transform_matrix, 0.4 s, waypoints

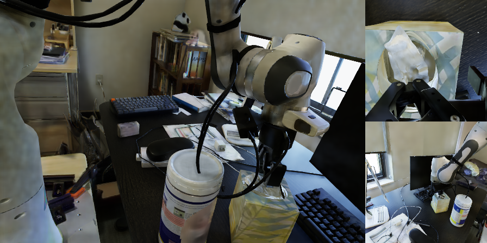R 512 -26 103, -3 -7 -100, 52 85 -7, 61. Camera 91 -337 467, 44 79 -43, 89 -43 13
matrix: -0.853 0.521 -0.028 0.512 0.522 0.851 -0.066 -0.026 -0.011 -0.071 -0.997 0.103; gripper: 0.061

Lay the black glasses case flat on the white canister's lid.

matrix: -0.886 0.463 -0.034 0.504 0.464 0.884 -0.059 -0.013 0.003 -0.068 -0.998 0.179; gripper: 0.088
